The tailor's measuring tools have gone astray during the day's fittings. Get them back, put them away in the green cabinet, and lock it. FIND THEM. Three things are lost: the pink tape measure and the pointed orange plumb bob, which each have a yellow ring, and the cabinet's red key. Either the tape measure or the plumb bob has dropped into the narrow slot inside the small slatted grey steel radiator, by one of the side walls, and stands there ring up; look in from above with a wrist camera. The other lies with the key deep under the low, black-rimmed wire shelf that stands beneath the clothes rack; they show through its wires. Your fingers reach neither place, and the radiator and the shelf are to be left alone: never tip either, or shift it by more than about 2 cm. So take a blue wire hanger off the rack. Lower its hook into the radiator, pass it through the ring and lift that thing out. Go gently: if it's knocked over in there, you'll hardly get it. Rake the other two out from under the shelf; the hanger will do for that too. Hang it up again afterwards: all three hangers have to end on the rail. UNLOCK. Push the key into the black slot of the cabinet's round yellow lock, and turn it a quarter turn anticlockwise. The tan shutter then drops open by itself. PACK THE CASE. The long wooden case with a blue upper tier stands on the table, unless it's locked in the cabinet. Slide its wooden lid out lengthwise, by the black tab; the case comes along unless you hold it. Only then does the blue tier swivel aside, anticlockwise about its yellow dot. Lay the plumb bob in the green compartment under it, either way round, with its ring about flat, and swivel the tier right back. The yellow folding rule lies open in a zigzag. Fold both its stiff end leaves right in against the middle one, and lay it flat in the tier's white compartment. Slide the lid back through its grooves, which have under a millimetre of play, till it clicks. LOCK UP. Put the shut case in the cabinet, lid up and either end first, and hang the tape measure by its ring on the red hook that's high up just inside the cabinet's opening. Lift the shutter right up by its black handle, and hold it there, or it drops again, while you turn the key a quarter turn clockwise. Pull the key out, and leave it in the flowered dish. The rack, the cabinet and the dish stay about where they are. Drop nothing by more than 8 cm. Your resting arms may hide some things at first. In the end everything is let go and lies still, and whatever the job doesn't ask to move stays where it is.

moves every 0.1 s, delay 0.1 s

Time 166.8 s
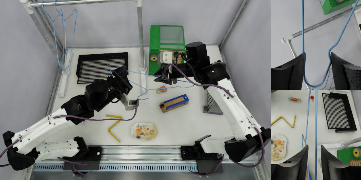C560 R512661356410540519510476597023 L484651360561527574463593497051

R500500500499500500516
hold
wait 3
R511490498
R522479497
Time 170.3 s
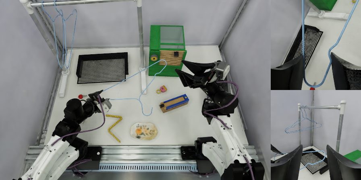C560 R534638356431450552561497579046 L456691356566523571545564438051

R508497507499505506500 L504491499488496476490
R507499507498504505500 L506490499488496476490
R505501507498504503500 L507489498487497476490
R503502505498502502500 L508487498487497476490
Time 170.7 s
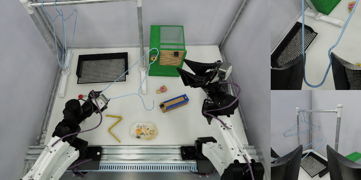C560 R536636357435446553563499577046 L456690356566519573561543434051

R501503504 L508486498487497476490
R500503503 L508484498487497476490
R499502502 L508481498488497476490
R499502501 L509479498488498476490
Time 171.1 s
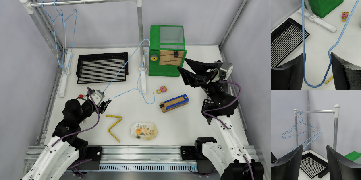C560 R536636358437445554565500576046 L457690355566517573570521432051

L509477498488498476490
L510476498488499477490
L511473497489499477490
L511472497489500477490
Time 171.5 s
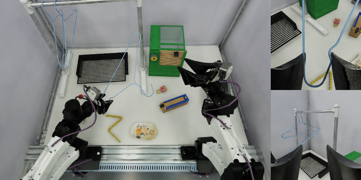C560 R536637358437445554565501576046 L458690354566516573574497433051

L512471497488501477490
L513471496488502477490
L513471495488502477490
L513471495487502478490
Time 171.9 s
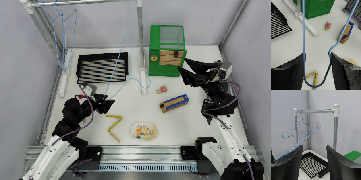C560 R536637358437445555565501576046 L461689353568516572573473437051

L512471495487502478490
L512470495487503479490
L512472494486503479490
L511472494485503479490
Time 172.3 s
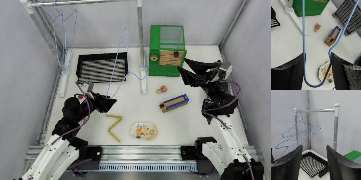C560 R536637358436446555565501576046 L463687351570515570567452443051

L511471494485503480490
L510470495484502480490
L509470495484502480490
L508469495484502480490
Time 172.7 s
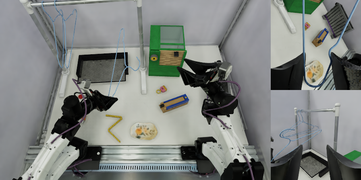C560 R536637358436446554564501576046 L465684350573514567557432453051

L507468495483501480490
L507465496483501481490
L506463497483501481490
L505461498484501480490
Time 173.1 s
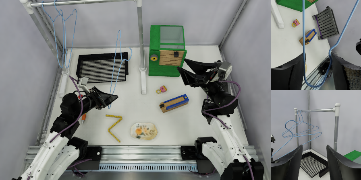C560 R536637358436446554564501577046 L467679349574514566544417467051

L504461498484500480490
L503458498484500480490
L503455498484500480490
L501452499485500480490
